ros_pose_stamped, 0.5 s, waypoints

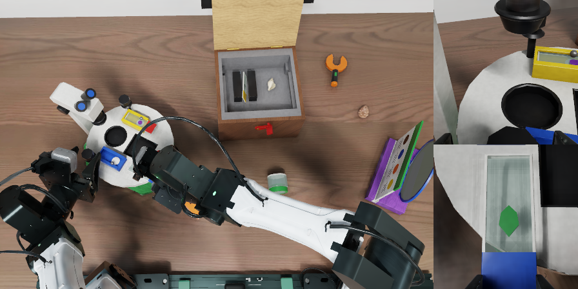R 226 163 138, 31 59 -75, 89 -46 0, 25. L 276 319 165, 93 -26 -26, -27 -96 0, 50. Camera 19 23 914, 35 2 -94, 0 -100 -2
right_pose: {position: {x: 0.2262, y: 0.1630, z: 0.1382}, orientation: {x: -0.799, y: -0.485, z: -0.303, w: 0.184}}
right_gripper: {position: 0.0250}
left_pose: {position: {x: 0.2764, y: 0.3192, z: 0.1650}, orientation: {x: 0.787, y: -0.108, z: 0.602, w: 0.085}}
left_gripper: {position: 0.0503}

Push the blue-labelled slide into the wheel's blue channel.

right_pose: {position: {x: 0.2263, y: 0.1632, z: 0.1383}, orientation: {x: -0.799, y: -0.485, z: -0.304, w: 0.185}}
right_gripper: {position: 0.0000}
left_pose: {position: {x: 0.2767, y: 0.3180, z: 0.1647}, orientation: {x: 0.787, y: -0.108, z: 0.601, w: 0.088}}
left_gripper: {position: 0.0391}
